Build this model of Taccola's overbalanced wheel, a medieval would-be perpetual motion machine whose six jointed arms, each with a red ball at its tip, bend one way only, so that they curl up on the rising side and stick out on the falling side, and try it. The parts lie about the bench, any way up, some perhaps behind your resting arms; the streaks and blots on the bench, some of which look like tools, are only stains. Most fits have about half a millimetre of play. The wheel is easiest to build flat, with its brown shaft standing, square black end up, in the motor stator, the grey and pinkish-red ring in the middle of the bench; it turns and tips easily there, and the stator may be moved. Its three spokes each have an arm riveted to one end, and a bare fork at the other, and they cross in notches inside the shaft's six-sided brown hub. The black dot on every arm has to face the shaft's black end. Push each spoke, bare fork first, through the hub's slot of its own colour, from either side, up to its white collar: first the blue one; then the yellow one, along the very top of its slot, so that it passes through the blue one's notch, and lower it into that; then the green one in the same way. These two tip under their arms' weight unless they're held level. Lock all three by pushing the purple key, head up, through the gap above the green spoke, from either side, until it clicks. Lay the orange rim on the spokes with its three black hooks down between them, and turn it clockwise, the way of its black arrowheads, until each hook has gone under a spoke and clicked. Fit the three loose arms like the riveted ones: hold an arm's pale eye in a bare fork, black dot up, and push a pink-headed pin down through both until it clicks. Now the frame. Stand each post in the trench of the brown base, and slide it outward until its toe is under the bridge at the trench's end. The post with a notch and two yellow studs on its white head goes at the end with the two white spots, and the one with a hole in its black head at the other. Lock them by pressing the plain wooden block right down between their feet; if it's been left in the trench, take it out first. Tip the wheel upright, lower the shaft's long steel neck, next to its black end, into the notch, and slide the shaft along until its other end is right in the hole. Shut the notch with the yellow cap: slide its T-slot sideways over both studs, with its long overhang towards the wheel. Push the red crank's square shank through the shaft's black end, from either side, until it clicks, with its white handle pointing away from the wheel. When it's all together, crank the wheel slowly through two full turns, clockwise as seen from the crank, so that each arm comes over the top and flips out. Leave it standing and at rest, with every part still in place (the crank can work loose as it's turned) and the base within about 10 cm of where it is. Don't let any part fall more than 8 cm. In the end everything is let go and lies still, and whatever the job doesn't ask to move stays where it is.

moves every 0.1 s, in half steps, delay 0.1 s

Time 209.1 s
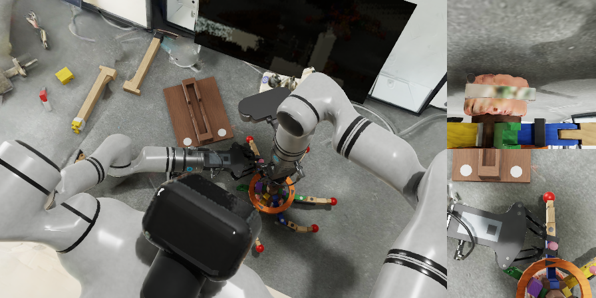C568 R530714317499600501595500531024e568618282 L526733334597523505494503600012e419679298

hold
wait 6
L500502500
L500500500
L500500500500500500514
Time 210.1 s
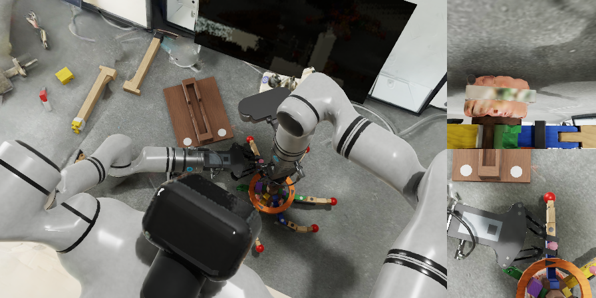C568 R530714317499600501595500531024e568618282 L526733334597523505494504600012e419679299

L500500500500500500508
hold
L501494497
L503494496
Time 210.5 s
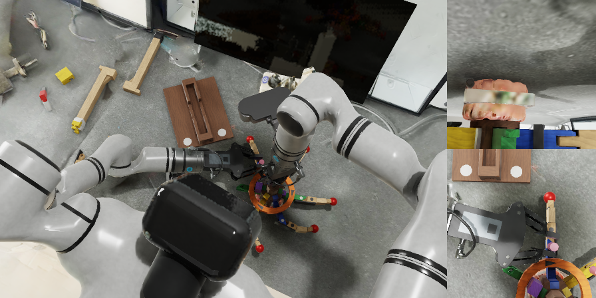C568 R530714317499600501595500531024e568618282 L526734335597524505494504600020e419679299

L501496497
L505472497503502501500
L510450497506502503500
L504464500506502503494
